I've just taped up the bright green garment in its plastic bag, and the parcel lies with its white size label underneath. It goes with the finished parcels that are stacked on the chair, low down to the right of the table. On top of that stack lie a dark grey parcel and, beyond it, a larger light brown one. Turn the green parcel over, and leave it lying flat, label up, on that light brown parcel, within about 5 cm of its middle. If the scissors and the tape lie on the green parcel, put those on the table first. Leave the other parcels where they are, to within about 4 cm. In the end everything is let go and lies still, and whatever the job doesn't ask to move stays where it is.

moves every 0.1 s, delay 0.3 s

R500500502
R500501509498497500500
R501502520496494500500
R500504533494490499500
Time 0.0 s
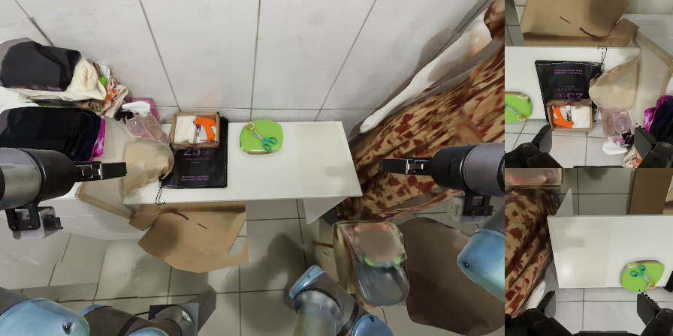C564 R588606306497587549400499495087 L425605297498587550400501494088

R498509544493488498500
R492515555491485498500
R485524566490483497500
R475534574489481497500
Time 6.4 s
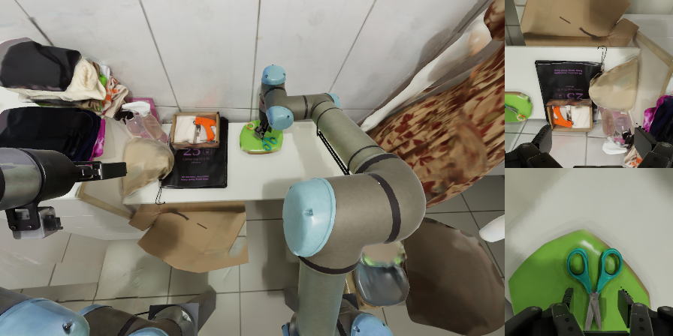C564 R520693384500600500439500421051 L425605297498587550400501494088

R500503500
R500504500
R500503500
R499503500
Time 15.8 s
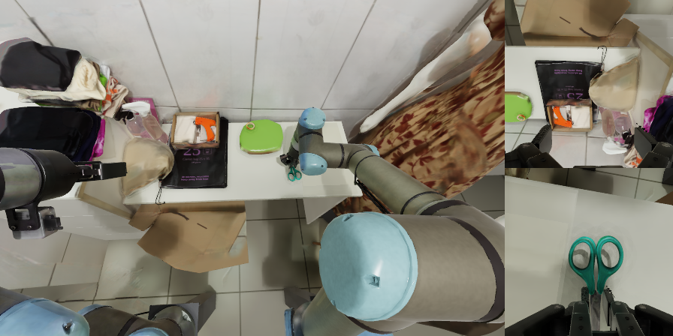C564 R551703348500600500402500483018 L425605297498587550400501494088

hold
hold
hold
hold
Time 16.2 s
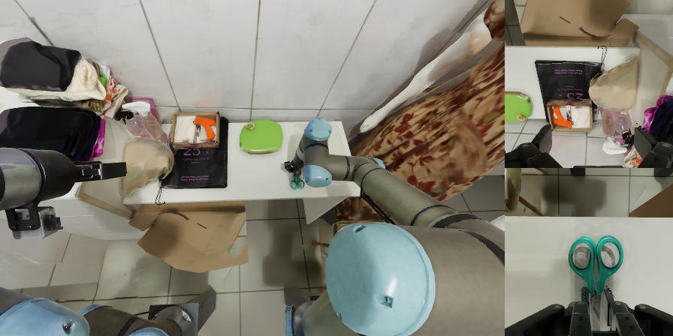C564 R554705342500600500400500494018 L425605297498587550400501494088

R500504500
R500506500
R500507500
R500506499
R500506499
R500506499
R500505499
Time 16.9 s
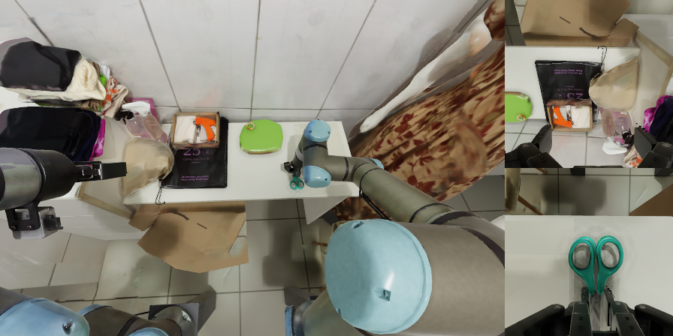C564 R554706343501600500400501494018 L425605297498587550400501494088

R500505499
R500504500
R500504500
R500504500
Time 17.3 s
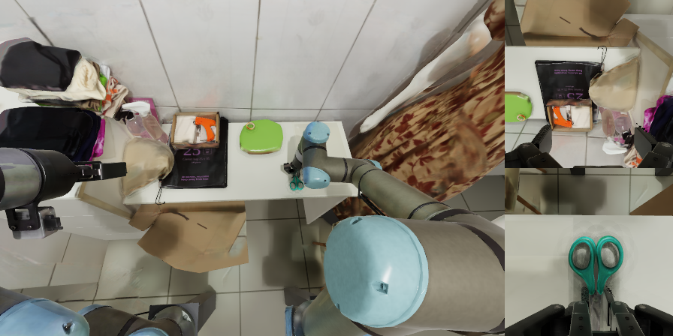C564 R554708342501600500400501494018 L425605297498587550400501494088

R500503500
R500503499
R500503499
R500503499
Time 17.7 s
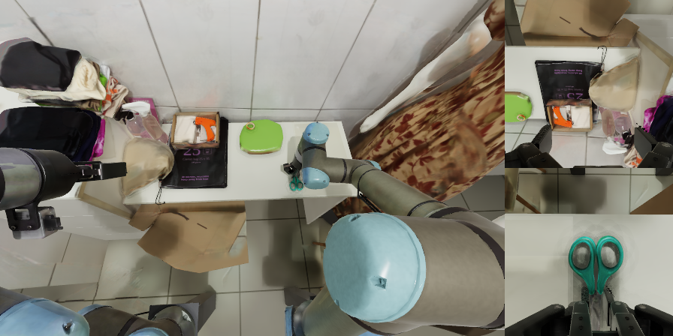C564 R554709343501600500400501494018 L425605297498587550400501494088

R500504500
R500504500
R500504500
R500503499
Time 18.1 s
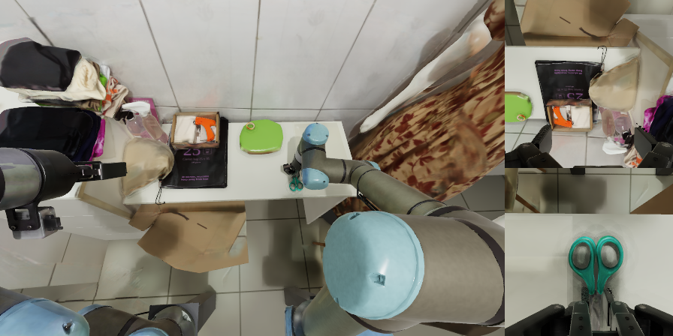C564 R554710342501600500400501494018 L425605297498587550400501494088

R500503499
R500502499
hold
hold
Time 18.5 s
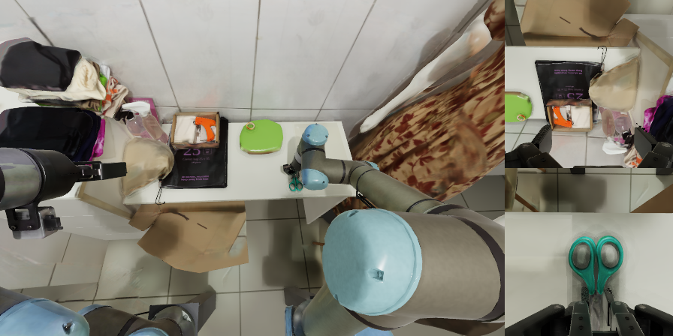C564 R554711342501600500400501494018 L425605297498587550400501494088

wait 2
R500501500500500501518
R500501500500500501518
R499482502500500501520
R498463503500500500512
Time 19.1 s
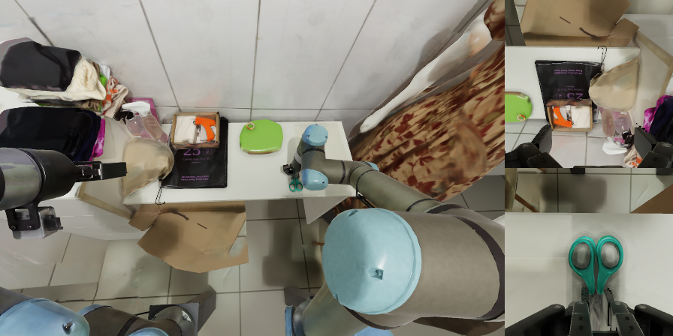C564 R554712342501600500400500494018 L425605297498587550400501494088

R489453514503500500515
R482458521504500500513
R476462528505500501526
R476462528505500501514
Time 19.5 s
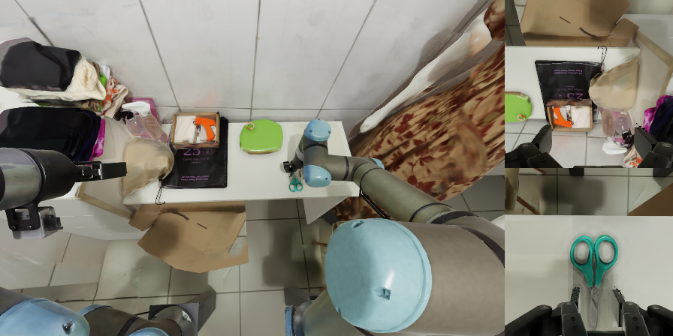C564 R553704343500600500400500494037 L425605297498587550400501494088

R484476518504500501513
R493489507
hold
hold
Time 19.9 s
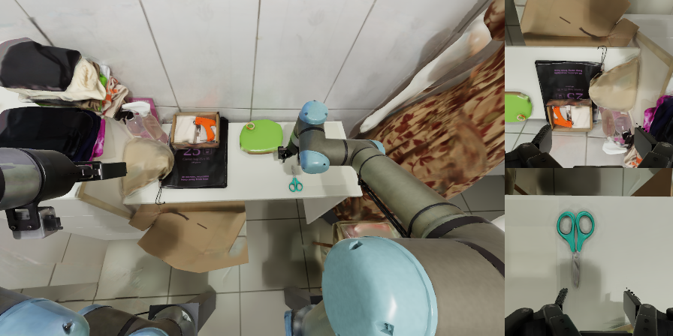C564 R545691352499600506400500494063 L425605297498587550400501494088

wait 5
R497499507
R487497524501500499500
R473495547502500499500
R458495565503500499500
R446497574504500500500
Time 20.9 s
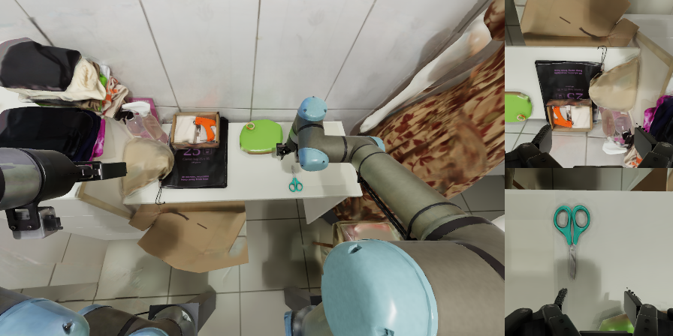C564 R544689355499600507400499494064 L425605297498587550400501494088

R436500574505500500500
R432504567505500500500
R435506556504500500500
R446508541
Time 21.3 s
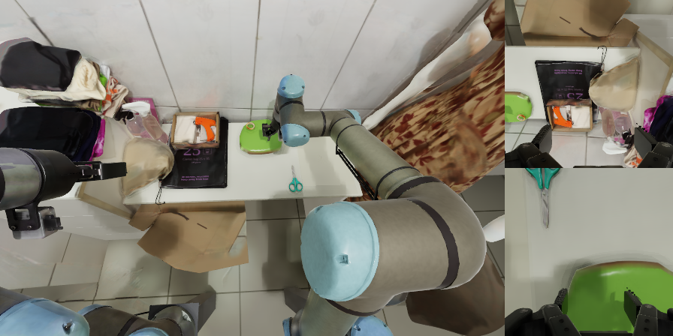C564 R528686378500599512400500494064 L425605297498587550400501494088

R465506525501500500500
R484504510
R496502502
R499502499
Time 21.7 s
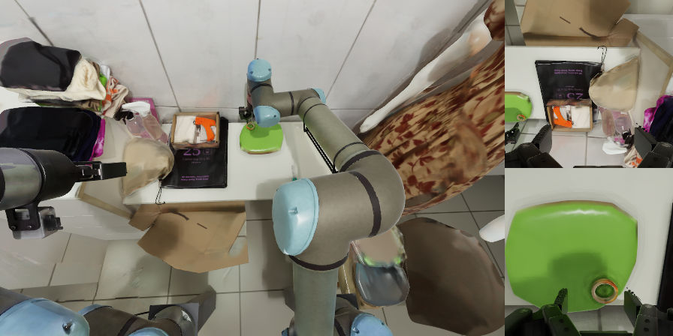C564 R507688398499599517400500494064 L425605297498587550400501494088

R499502499
hold
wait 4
R500506501
R499512502
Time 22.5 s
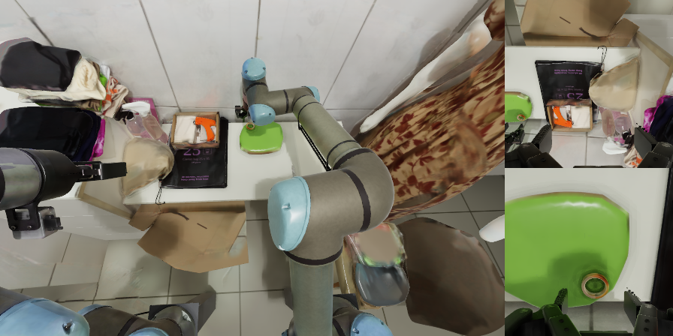C564 R504689399500599517400501494064 L425605297498587550400501494088

R499516502
R499511501
R499510501
R499512502
R499516503
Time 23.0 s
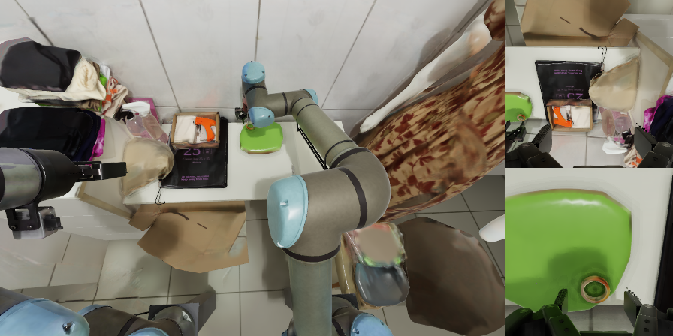C564 R504693400500599517400501494064 L425605297498587550400501494088

R499516503
R499516503
R500512502
R500509502
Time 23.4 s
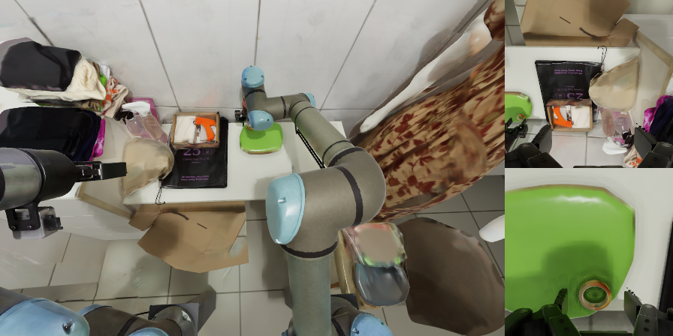C564 R504697400500599517400501494064 L425605297498587550400501494088

R500505501
R500504502
R500502502
R500502501501500501460
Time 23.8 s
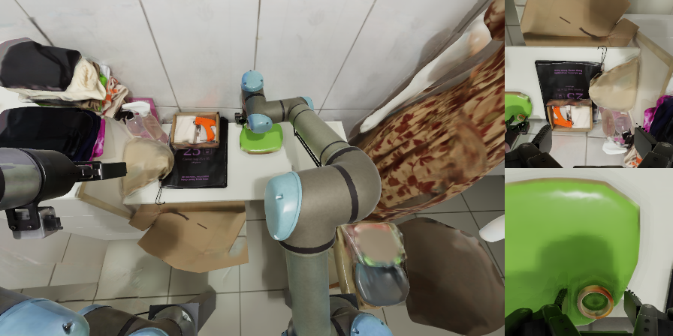C564 R503702401500599517400501494064 L425605297498587550400501494088

R500500501501500501460
R501499500501500500460
R501498501500500500460
R501498501500500500460
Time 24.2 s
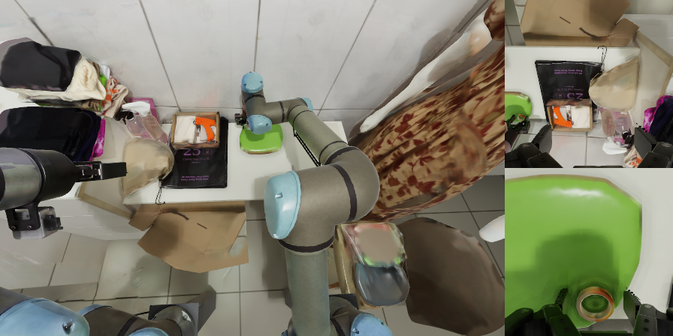C564 R503703401499599517400500494055 L425605297498587550400501494088

R500499501500500500460
R501499500500500500460
hold
hold
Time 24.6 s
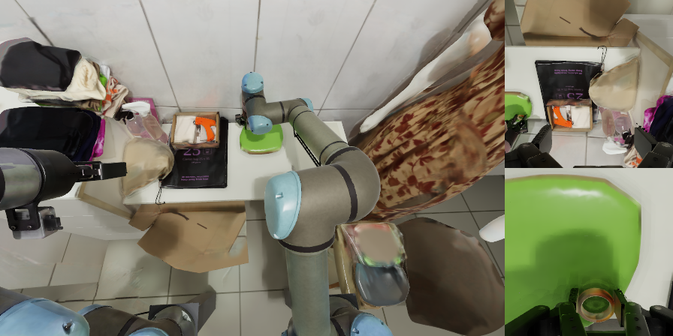C564 R503703401499598517400500494041 L425605297498587550400501494088

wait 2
R501488498
R501478496
R509464489
R516460482
R514471486
R505488494
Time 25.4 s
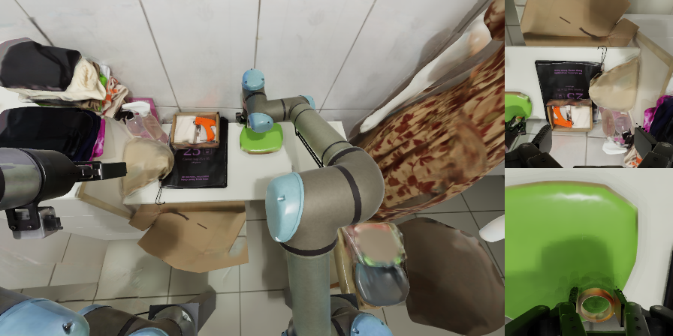C564 R504698400499599517400500494041 L425605297498587550400501494088

hold
hold
hold
R506502498
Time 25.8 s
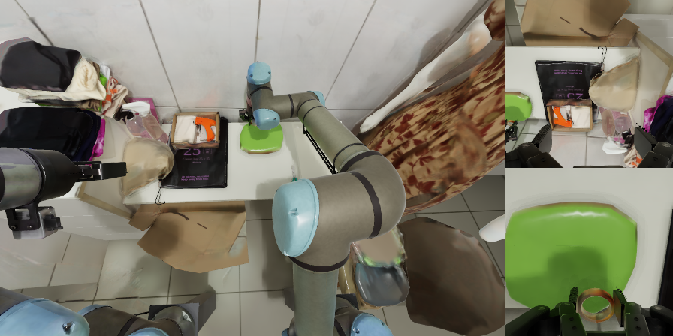C564 R508689396499599517400500494041 L425605297498587550400501494088

R522507494
R544512485
R562516476
R572519465
R575521457
R571520452
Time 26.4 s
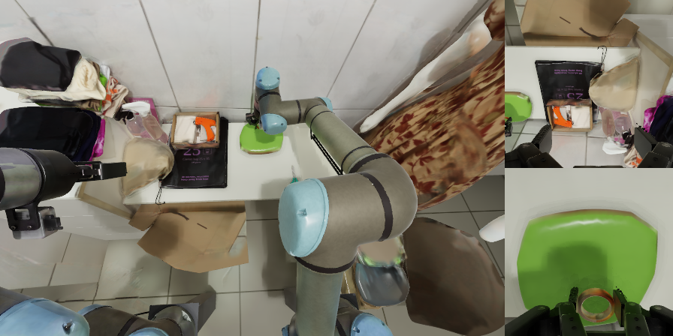C564 R518693393499599517400500494041 L425605297498587550400501494088

R560518452
R546514458
R528508472
R512503488
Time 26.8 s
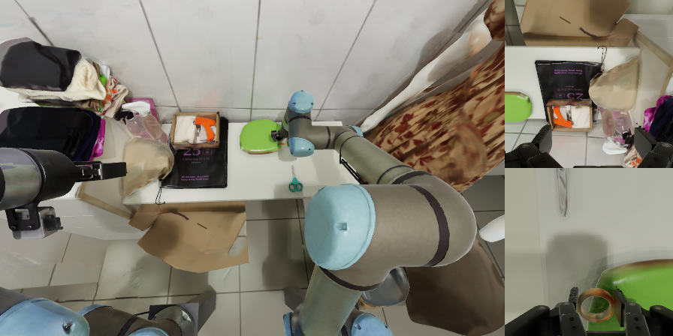C564 R544701377499599517400500494041 L425605297498587550400501494088

R503500498
R500499500
hold
hold
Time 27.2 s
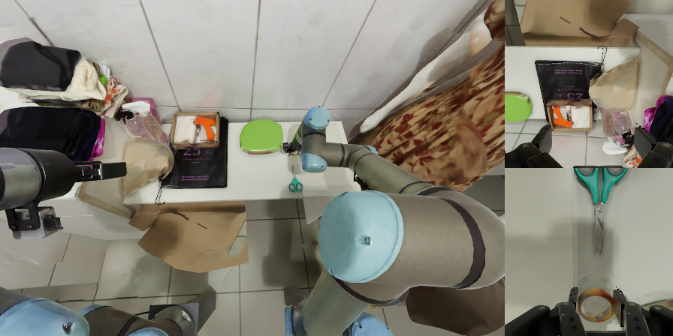C564 R554704367499599517400500494041 L425605297498587550400501494088

R500502500
R500505500
R500507500
R500508499
R500506499
R500506499
R500505500
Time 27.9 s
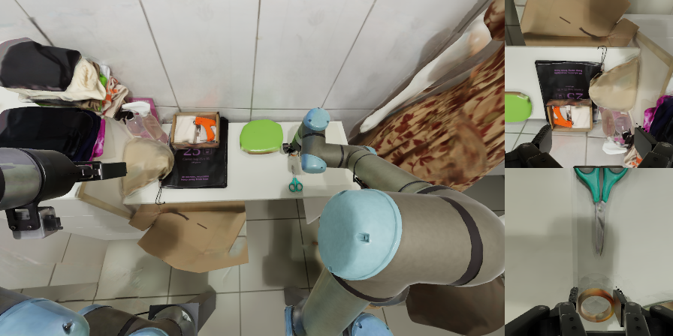C564 R554705367499598517400500494041 L425605297498587550400501494088

R500506500
R500505500
R500504500
R500504499
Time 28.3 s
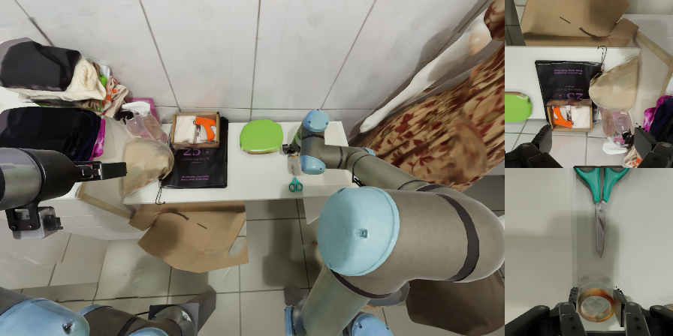C564 R554707367499598517400500494040 L425605297498587550400501494088

R500504499
R500504499
R500504500
R500504500
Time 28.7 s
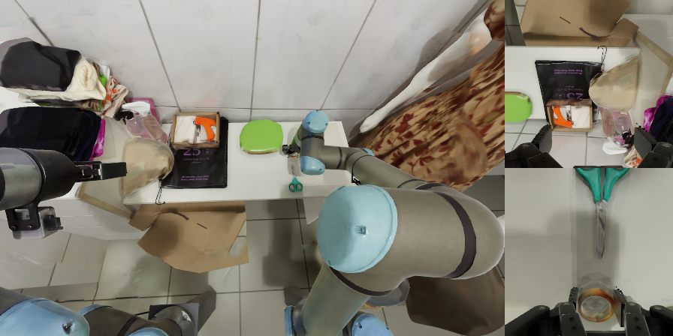C564 R554708367499598517400500494040 L425605297498587550400501494088

R500504500
R500503500
R500504499
R500503499
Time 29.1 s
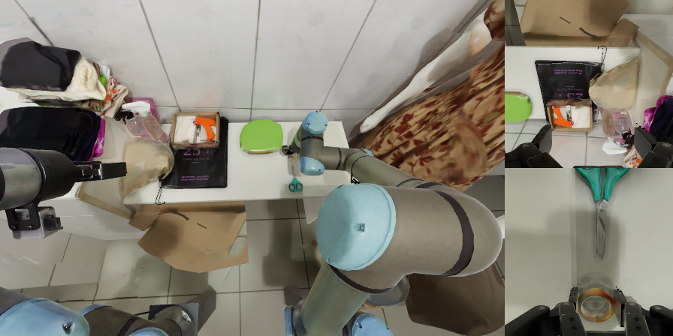C564 R554709367499598517400500494040 L425605297498587550400501494088

R500503499
R500503500
R500504500
R500503500
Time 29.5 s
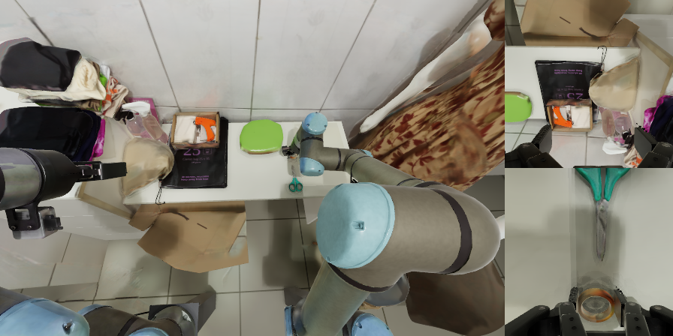C564 R554710367499598517400500494040 L425605297498587550400501494088

hold
hold
hold
R500501499500500499515
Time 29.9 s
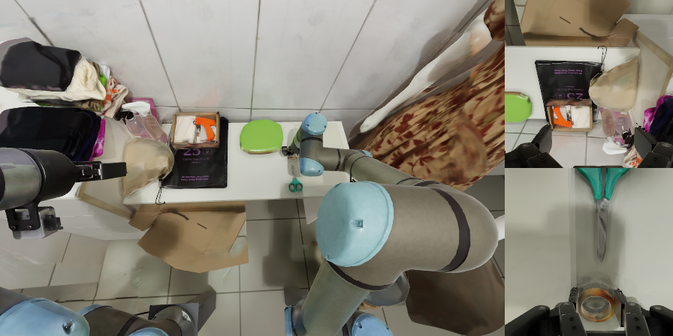C564 R554711367499598517400500494040 L425605297498587550400502494088

R500502499500499499515
R500483500500499500515
R499464501500500500510
R490453509500500500515
R480458516500500500515
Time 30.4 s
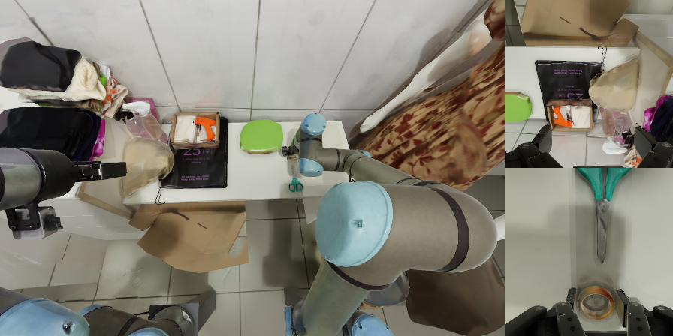C564 R554711367500599517400501494050 L425605297498587550400502494088

R472463522500500500531
R471463522500500500519
R481477514500500500516
R492491506
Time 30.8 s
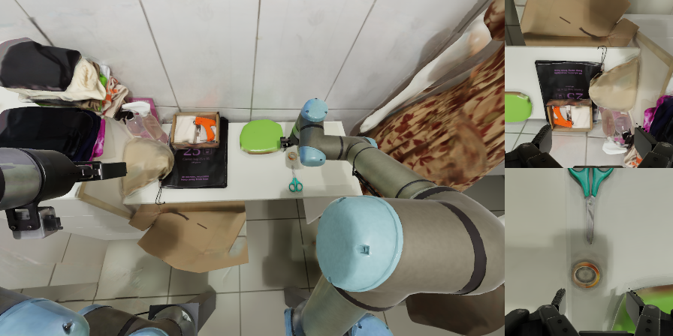C564 R549697371499599517400500493069 L425605297498587550400502494088

hold
hold
hold
hold
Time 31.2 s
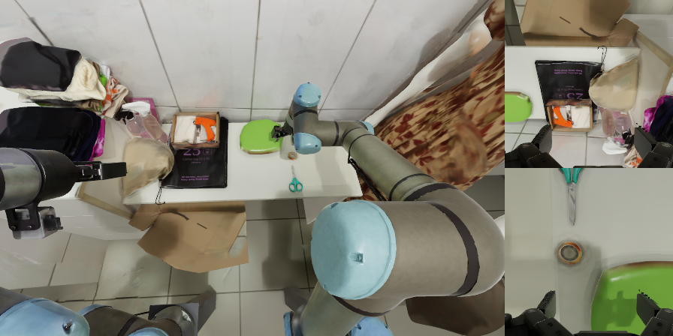C564 R543689375499599517400500493087 L425605297498587550400502494088

R493503507
R475511524
R452522542
R435531550
R434533544
R451526529
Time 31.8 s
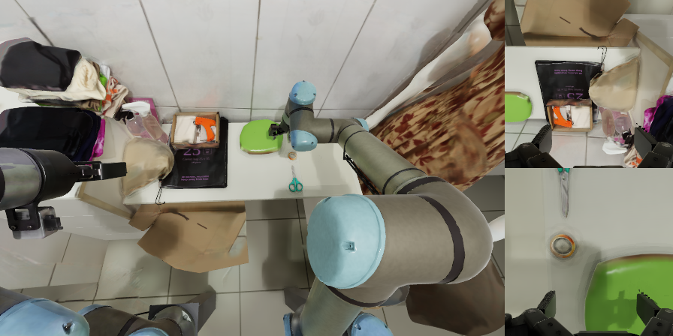C564 R538691381499599517400500494087 L425605297498587550400502494088

R477513512
R494504502
hold
hold
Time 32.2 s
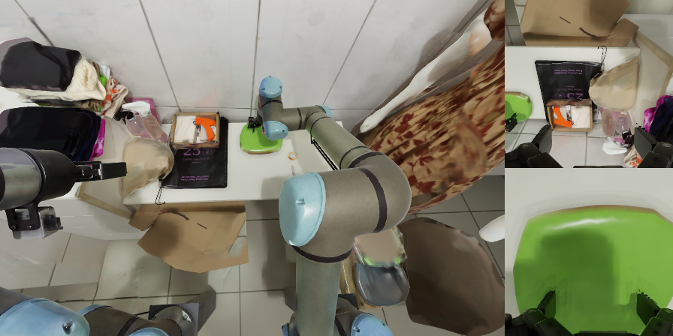C564 R518701395499599517400500493087 L425605297498587550400502494088

hold
R500501500501501500500
R500503500
R500505500
R500505501
R500506500
R500504500
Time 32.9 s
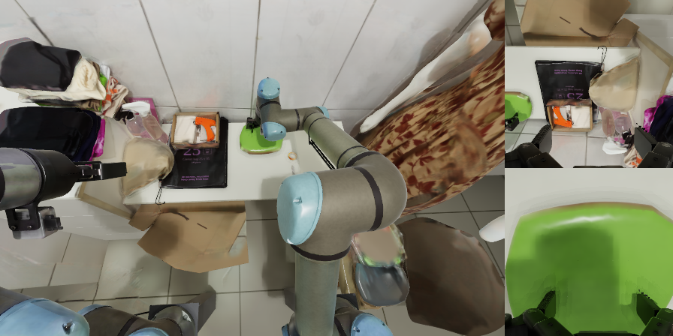C564 R517703395499598518400500494087 L425605297498587550400502494088

R500503501
R500503500
R500503501
R500502501
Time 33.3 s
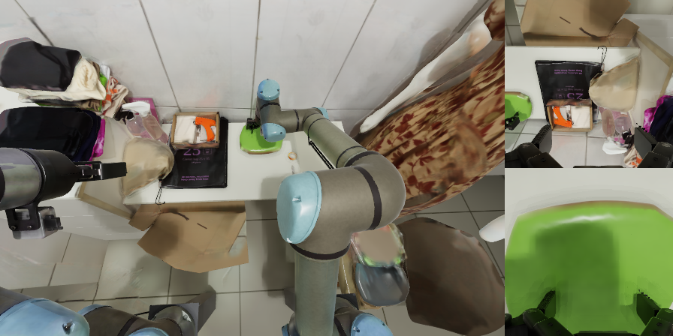C564 R517704395499598518400500494087 L425605297498587550400502494088

R500503498
R500502496
R500502490500501500500
R499500488
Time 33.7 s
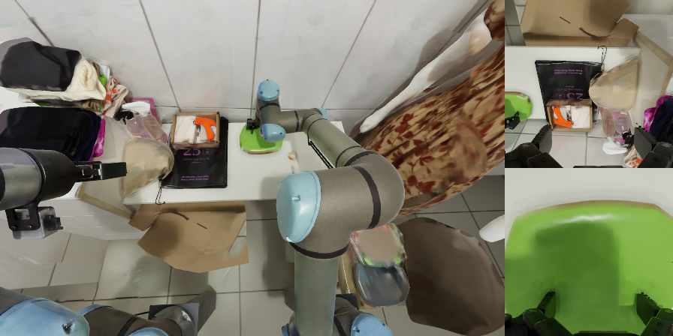C564 R517705396499598518400500494087 L425605297498587550400502494088

R500500485500502500500
R500500485500502500500
R500500485
R499500485500502500500
